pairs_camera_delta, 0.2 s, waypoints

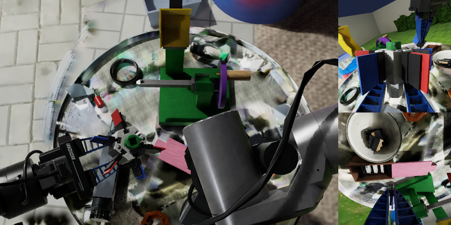R 93 95 691, 8 13 99, -88 -46 13, 9. L -92 71 714, 91 -34 25, 37 92 -12, 30. Camera 797, 0 -41 -91

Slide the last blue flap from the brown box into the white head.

R: position x=-17 y=-20 z=-13 rotation rx=-4.1 ry=-5.9 rz=+2.7 grip=-9 | L: position x=+0 y=+0 z=+0 grip=-30
